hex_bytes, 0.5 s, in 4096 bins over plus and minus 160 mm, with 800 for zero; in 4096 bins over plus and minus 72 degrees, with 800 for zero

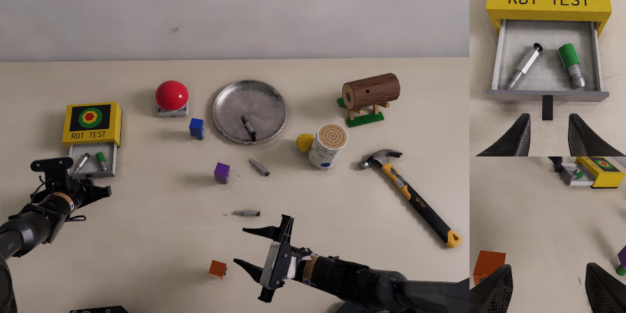R 18 752 155, -83 42 38, 30 -24 92, 55. L -358 813 314, -5 77 64, 100 0 8, 29. Camera 876, 0 90 43, 100 0 0

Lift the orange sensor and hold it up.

62A6227DA89178F8C7742800800800800800800B3B
